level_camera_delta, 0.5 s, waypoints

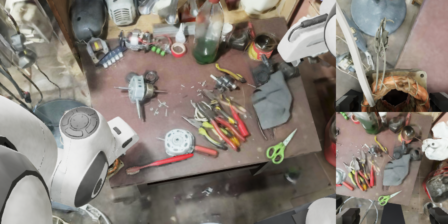R 303 514 366, 1 100 -1, 94 -1 34, 78. L -159 787 210, -1 100 0, 74 1 67, 78. Camera 819, 0 91 42, 100 0 0

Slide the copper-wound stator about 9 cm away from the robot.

L500502501500500500474
